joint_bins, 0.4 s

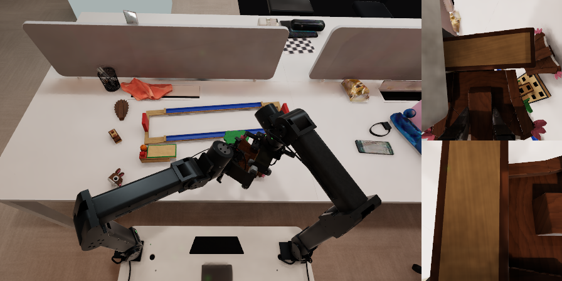R joints 30 93 104 -85 8 -125, 298 -161 232, 27 2 -96, 43 89 13, 31. L joints -57 86 74 -19 -10 81, 269 -75 246, 56 -63 -53, -42 33 -84, 24. Camera -93 41 915, 53 -2 -85, 0 -100 2

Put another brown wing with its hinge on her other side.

127 128 128 128 126 128 0 128 128 127 130 128 128 128
